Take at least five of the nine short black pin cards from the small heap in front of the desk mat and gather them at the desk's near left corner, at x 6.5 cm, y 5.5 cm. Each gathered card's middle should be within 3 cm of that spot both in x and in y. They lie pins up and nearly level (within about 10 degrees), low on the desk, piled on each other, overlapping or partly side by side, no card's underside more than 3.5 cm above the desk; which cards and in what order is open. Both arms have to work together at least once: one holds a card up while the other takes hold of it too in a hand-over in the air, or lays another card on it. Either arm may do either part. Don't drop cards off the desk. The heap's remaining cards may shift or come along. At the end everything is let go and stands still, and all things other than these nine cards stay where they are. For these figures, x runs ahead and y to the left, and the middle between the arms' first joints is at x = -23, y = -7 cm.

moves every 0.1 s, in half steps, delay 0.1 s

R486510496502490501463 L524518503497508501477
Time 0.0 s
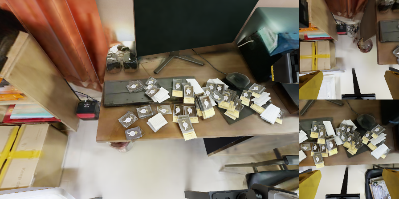C559 R589564306499589545600499505094 L412562297500588548600498503095

R471520494501478503463 L549534508496518502477
R457526490502470504480 L568546511493524503488
R448520490507464504500 L570540512498524503500
R445516490510462503500 L567534512502520504500
R447516491511460504500 L564534513504520505500
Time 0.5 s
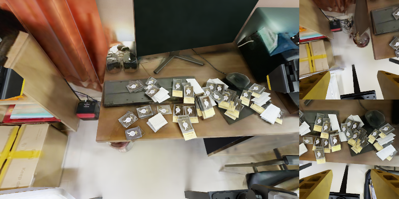C559 R584570305492590542599501517058 L423571298506591540599499488072

R446516493510460506500 L564534513502520504500
R446518493510460506500 L565536516502520504500
R443518494509460508500 L564536518502520504500
R444518492509460508500 L566542519500522504500
R444518492509460508500 L567546521498522503500
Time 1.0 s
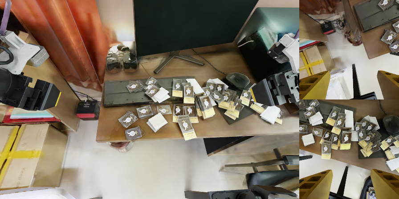C559 R575576303481589540592503538058 L438580299511592537596500471072

R444516492510460506500 L568548522496522502500
R442516491509460508500 L569550521496522502500
R443516489509460508500 L570548519496522502500
R445518490509460508500 L570550519496522502500
R444518488509460508500 L570550519496522502500
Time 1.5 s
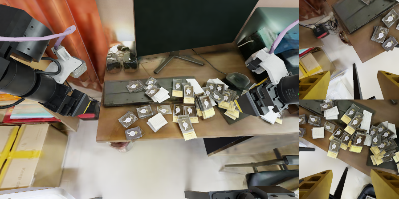C559 R566582301470588536581504558058 L452590301515594530589501454072

R444518488509460508500 L570552519496524502500
R444518488508460510500 L571550517496524502500
R444518488508460510500 L573552518496526502500
R444518488508460510500 L574552516495526504500
R444518488508460510500 L573550518496526502500
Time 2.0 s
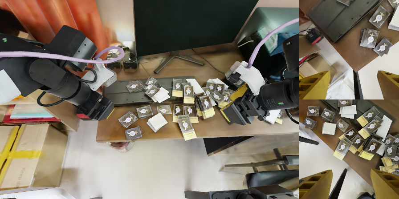C559 R557588299460587529566505575058 L466602304517596523581500441072

R444520488507460509500 L572548520499526502500
R444522488505460510500 L571544526500524500500
R443526487504460509500 L572544527501524498500
R443528487503460511500 L561554530502518497500
R443526487503460511500 L552562529502512497500
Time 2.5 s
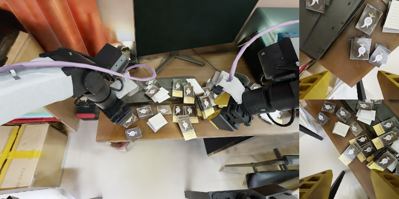C559 R548594297452585521547505588058 L479615306515597516571500429072

R445524486503460511500 L544566531503508495500
R439530485503456511500 L532548521501506494500
R432536480503450511500 L520526510500504496500
R425540478503446511500 L511508502
R425540478503444511500 L510502499
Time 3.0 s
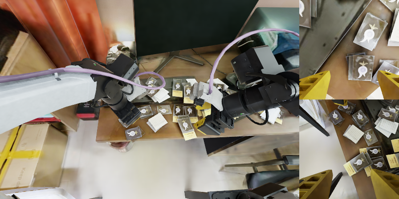C559 R538601295446584508523505597058 L484624310517597517569501427072

R425538478503444514500 L507504497
R426538476503444514500 L506504494
R428546476503448514500 L505504496
R432552473502454513500 L505504496
R442548477502462513500 L502504497
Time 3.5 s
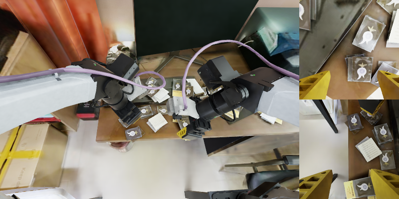C559 R524611291444582491490504599058 L485624310518597517568500427072

R455546482501474510500
R466538487499484509500
R475534487498492508500
R478530487498494508500
R479524488496496507500
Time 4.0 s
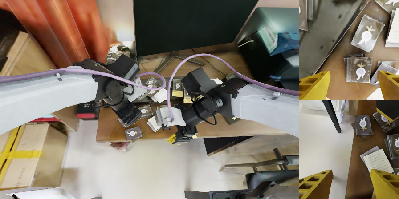C559 R518620290444581486478502597058 L485625310518597516568499426072

R481520489494496506500
R484516488494498506500
R488518486492498505500
R489518484491498504500
R489518484491498504500
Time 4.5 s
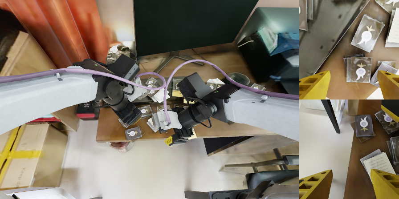C559 R516624290443581486476499597058 L485625310518597516568499426072

R490512485491498504500
R492506481491498504500
R493502484491498504500
R494502483491498504500
R495502481489498503500
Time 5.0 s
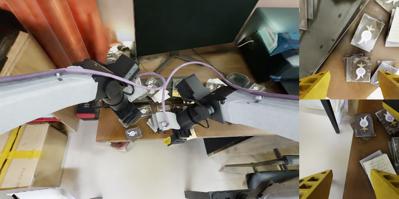C559 R515626290442581487476499597058 L485625310518597516568499426072

R497502482489498503500
R499502483490500501500
R499502486493500500500
R501502491
R500500496
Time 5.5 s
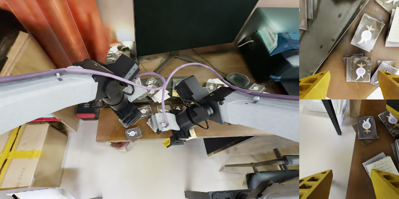C559 R514626288441579484475501597058 L485625310518597516568499426072

hold
hold
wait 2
L505516496
L510528492501502498500
L511534490
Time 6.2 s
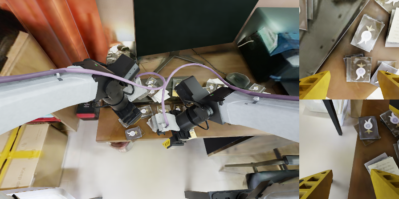C559 R514626288441579483475502597058 L486625310519597516568499426072

L504542489
L502540492
L500536496
L500532496
L500532496
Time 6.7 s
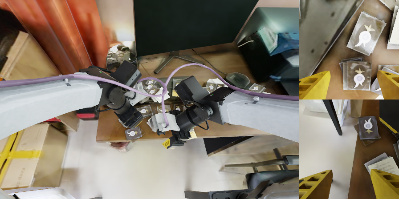C559 R514626288441579483475502597058 L487629309519597516567499425072

L499528495
L499528495
L498530492
L498526492
L498522492
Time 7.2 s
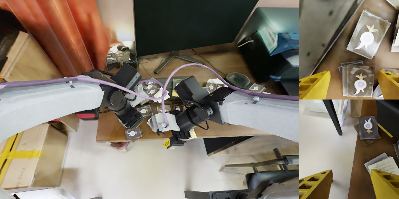C559 R514626288441579483475502597058 L487632309519597517567500425072

L500516493
L497514493
L498514492
L498514492
L497512493
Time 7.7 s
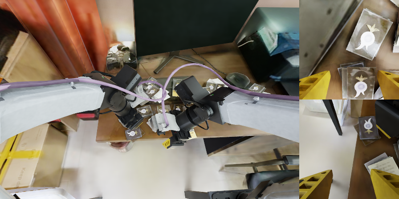C559 R514626288441579483475502597058 L487633309520597517567499425072

L499510495
L499504497
hold
hold
hold
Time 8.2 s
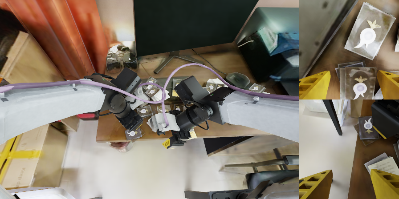C559 R514626288441579483475502597058 L487635308519597516567499426072

L500498500500500500462
L500498500500500500462
L500498500500500500479
L500498500500500500491
L500498500500500500491
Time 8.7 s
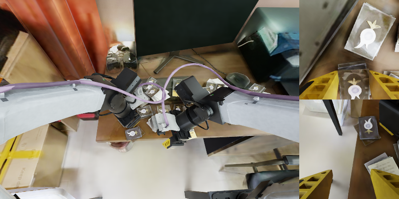C559 R514626288441579483475502597058 L487635308519597516567499426044

L500498500500500500491
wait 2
L498476499
L496454500
L467452497
L439450496
L441454497505502496490
L428466496505502496490
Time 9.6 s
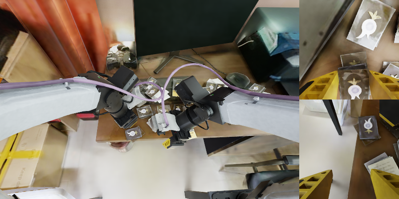C559 R514626288441579483475502597058 L482632307518597515568499426044

L436478494505504496490
L440484492504506498490
L456480499505506496490
L476486504508506495490
L486496503506506494490
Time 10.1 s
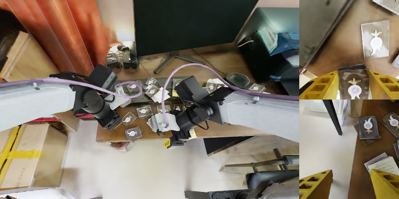C559 R514626288441579483475502597058 L469631305517598513568498427044

L491504504506504494490
L493502508509504493490
L496498511509504493490
L498498511509504493490
L502498513508502495490
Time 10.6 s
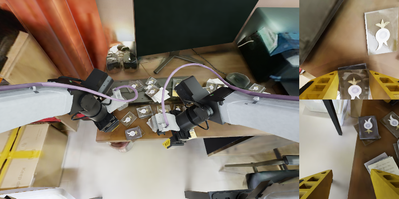C559 R514626288441579483475502597058 L467635304517598513567498426044

L502502513508502495490
L501504510505502496490
L500502507505502496490
L499500506
L499500506
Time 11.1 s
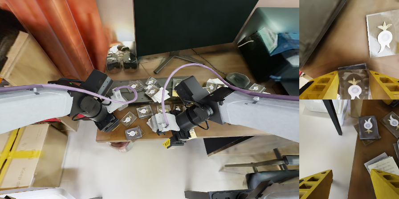C559 R514626288441579483475502597058 L467636305518597515567499426044

L499498506
L499498506
L499498506
L500498504
hold
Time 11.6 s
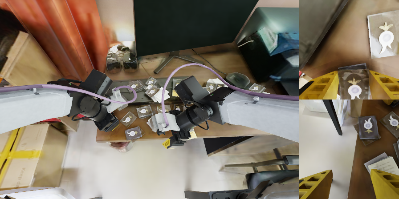C559 R514626288441579483475502597058 L467636305519597516567499426043

hold
hold
hold
hold
L498498499500500500520
L498498499500500500520
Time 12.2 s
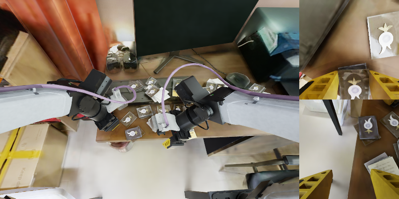C559 R514626288441579483475502597058 L468636305520597516566499425046

L500498500500500500514
hold
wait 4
L503466499
L505434499500498500500
L531426500500492500500
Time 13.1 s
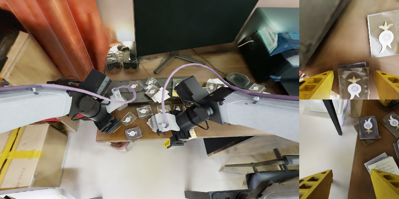C559 R514626288441579483475502597058 L467635305519597515566498425062

L554430504503486499500
L559454498502484501500
L535478493498486503500
L521492496497484505500
L520496502499482506500
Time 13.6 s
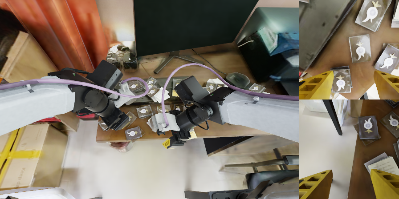C559 R514626288441579483475502597058 L476625304521596517569497427062

L525496505499484506500
L527498505499486506500
L521502503499488506500
L516504505499488506500
L516504505501490505500
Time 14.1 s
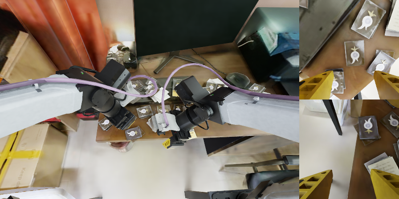C559 R514626288441579483475502597058 L481624304520597517573497432062

L517504506501490505500
L516502508501490505500
L513502510501492505500
L505502510501494505500
L500504507501496505500
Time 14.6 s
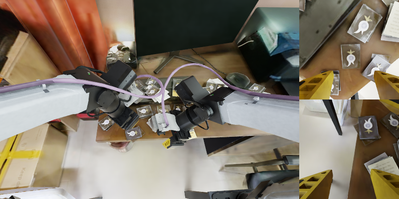C559 R514626288441579483475502597058 L483623304519597518576497434062

L501504505500496504500
L501504505
L501504505
L501504505
L501502503
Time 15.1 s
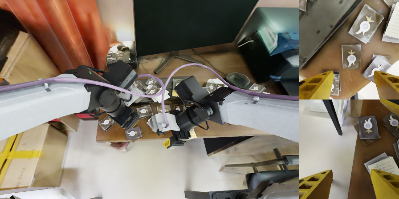C559 R514626288441579483475502597058 L483624305517597518576498436062

hold
hold
hold
hold
L505516508489500510494
L511532513480500518494
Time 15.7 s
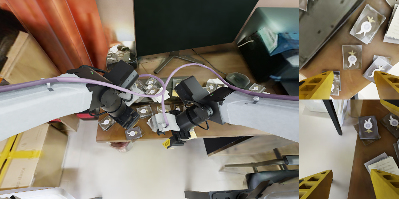C559 R514626288441579483475502597058 L484624305516597518577499436061

L509532512483500517500
L500536500479500520500
L493530491479500520500
L497526498479500520500
L494528494484500516500
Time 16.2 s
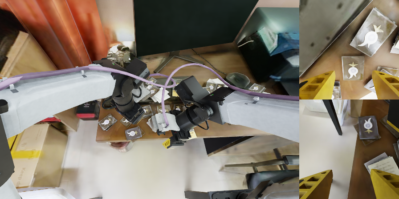C559 R514626288441579483475502597058 L487629309507599508577500436057

L489526487487500511500
L486522485490500508500
L490518489494500506500
L493520491495500504500
L493522491
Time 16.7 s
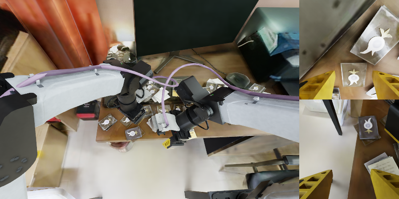C559 R514626288441579483475502597058 L487634310501600503577501436057

L493522491
L495518492
L493516491
L492516490
L492516490
L492516490
L492514490
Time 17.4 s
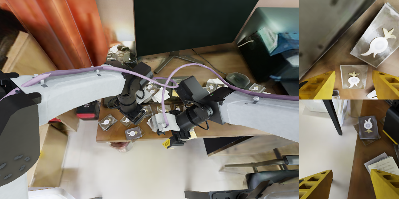C559 R514626288441579483475502597058 L487635309501600502577501436057

L495510492
L498504496
L498502496
L498502496
L498502496
L498502496
L498502496
L498502496
L498502496
L498502496
L498502496
L498502496500500500477
L498500496500500500477
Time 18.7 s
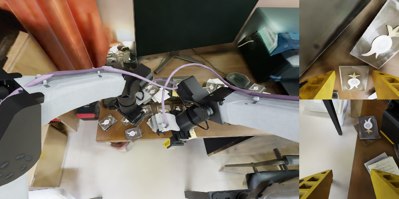C559 R514626288441579483475502597058 L487636309501600501577500436051

L496500500499498502488
L495500501499498502494
L497500501499498502494
L497500501499500502494
L498480499499500502504
L497460501
L494440499
L495422504
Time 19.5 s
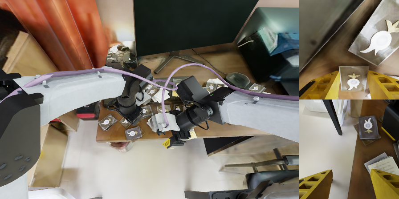C559 R514626288441579483475502597058 L486636307499600500577501436041

L473428502505500496500
L447438499507500492500
L444446499507500492500
L444452504510502492500
L457460509511506490500
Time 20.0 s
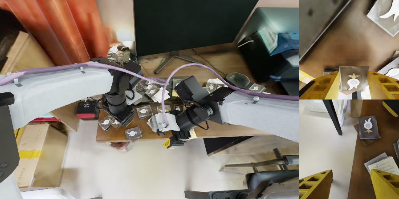C559 R514626288441579483475502597058 L476631305496600496579501438041

L457466505511506490500
L469464512511506490500
L484472516513506489500
L496480519513506489500
L498488515513506489500
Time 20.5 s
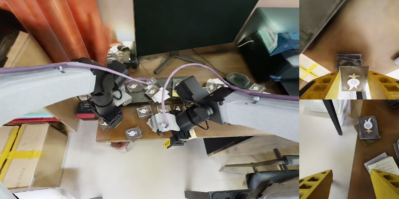C559 R514626288441579483475502597058 L467631303496600495578500438041

L500486519513504489500
L503480523513504489500
L505482522513504489500
L505488522512502491500
L504494521511502490500
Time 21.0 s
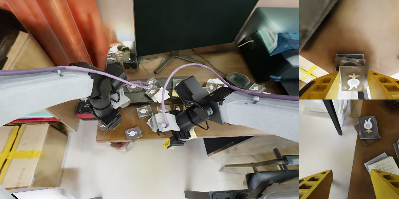C559 R514626288441579483475502597058 L466633302497600496577500436041

L505494519510502492500
L503494518509502493500
L503494518509502493500
L503494518508502495500
L503492518508500495500
L503494518508500495500
L503494518508500495500
L503494518508500495500
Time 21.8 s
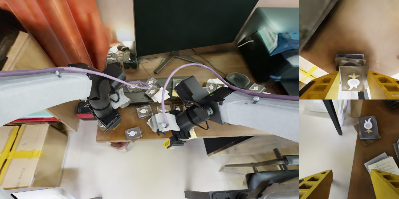C559 R514626288441579483475502597058 L466633302498600497577500436041

L504494516508500495500
L505494515507500497500
L505494515507500497500
L504494512507500497500
L505494510
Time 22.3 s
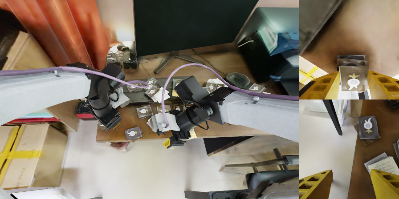C559 R514626288441579483475502597058 L466633303499600498577500436041

L505494508
L505494508
L504494505
L502494501
L500494496
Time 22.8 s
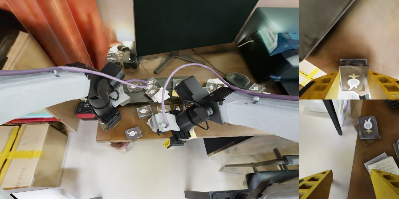C559 R514626288441579483475502597058 L467633305500600501577501436041

L500494496
L500494496
L500494496
L500494496
L500494496
L501494498
L503494499
L501496498
L501496498
L501496498
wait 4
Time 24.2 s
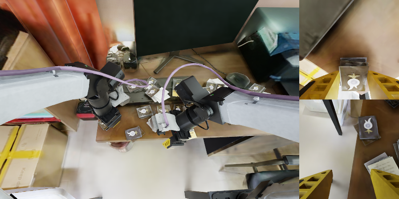C559 R514626288441579483475502597058 L466632305500600501577501436041

hold
L503500502500500500522
L502500501500500500522
L500502500500500500515
hold
hold
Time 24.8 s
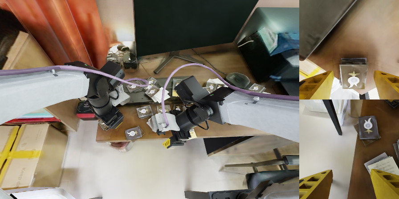C559 R514626288441579483475502597058 L467632305500600502577501436062

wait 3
L499474497501500498500
L498442496503502495500
L497426498504502493500
L497432498516506481500
L491452495519510472500
R471500506 L487478487520512470500
R441498513502498501500 L492492493519514469500
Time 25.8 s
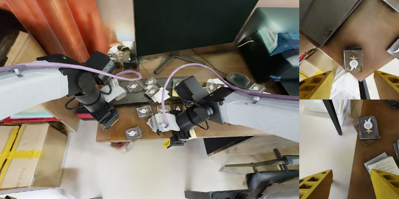C559 R514626288441579483475502597058 L465621303508599509576500435062

R419500519 L504496505521514468500
R413508525502502501500 L508496510524514468500
R422514525 L508494510524514468500
R433516523500506500500 L511492509522514471500
R443514522 L512492512520512475500
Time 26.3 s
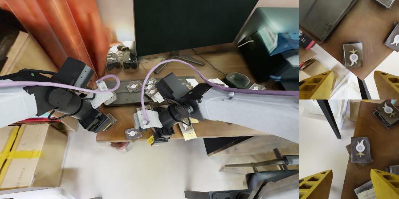C559 R499626290441579482472501596058 L461620301524595519572496431062

R462512517 L513496513514510480500
R477520512 L511496509515510479500
R488530509 L509496508515510479500
R489536507 L507496504517510480500
R490538505 L508492507517510480500
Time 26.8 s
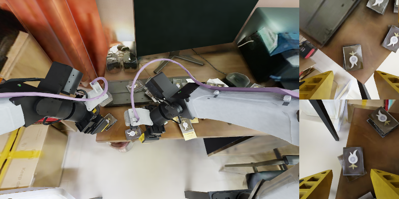C559 R494627292440578483474500596058 L461620301534591525569494428062

R492536502 L509492508517510480500
R495534501 L509492508513508482500
R498534499 L508492507520512475500
R499538497 L504490505527514467500
R503536495 L503492502525512471500
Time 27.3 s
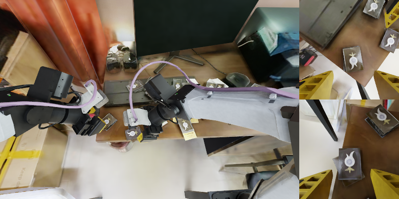C559 R492630293439578484474499597058 L460619300543585530566493425062

R503532495 L512486507520512479500
R503526495 L520482514515512486500
R502524497 L515488514511508490500
R503524495 L513492510508506491500
R503522495 L509494508507506492500
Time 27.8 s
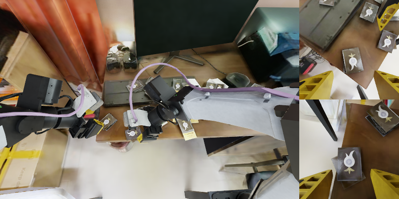C559 R492632294440578484474499597058 L460619300551579535563493423062

R503514495 L506496506504504493500
R498504499
L503504499
L501506498
L499506497
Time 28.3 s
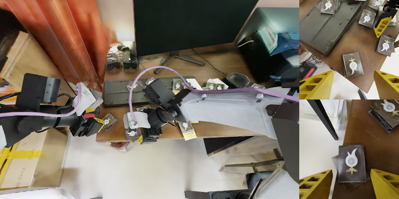C559 R492634293441579484475501597058 L461617301555576536561494421062

L499506497
L499506497
L498506499
L498504499
hold
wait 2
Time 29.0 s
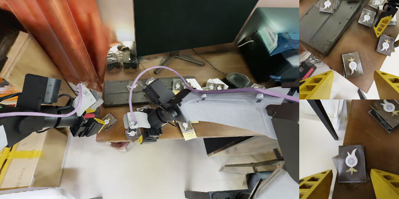C559 R492634293441579484475501597058 L461618301555576535561493421062

R500500500502498501476 L495498497509504489500
R499498502502498501476 L491496495518508478500
R499500502500498500487 L489490491527512467500
R502500501500500500494 L495472497537516462500
R502500501500500500494 L502456504546520458500
